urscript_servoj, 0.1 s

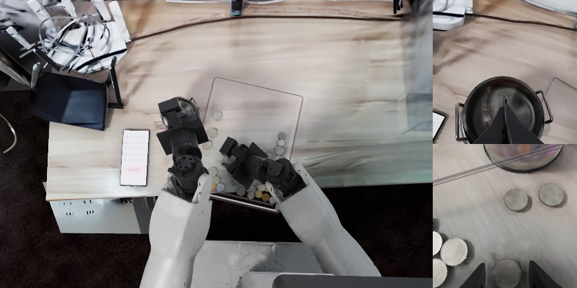R joints 6 -9 35 104 20 -47 37, 405 120 28, 30 61 -74, 87 -49 -6, 34. L joints -16 11 -7 -127 43 45 -49, 486 244 183, 77 21 -60, 33 -94 10, 1. Camera 211 143 1244, 19 1 -98, 3 -100 0
servoj([0.1002, -0.1617, 0.6051, 1.8089, 0.3483, -0.8203, 0.6464]) # right
rq_move(158) # right
servoj([-0.2787, 0.1888, -0.1219, -2.2193, 0.7421, 0.7896, -0.8552]) # left
rq_move(251) # left

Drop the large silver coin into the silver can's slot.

rq_move(159) # right
servoj([-0.2769, 0.1810, -0.1264, -2.2182, 0.7432, 0.7936, -0.8571]) # left
rq_move(255) # left
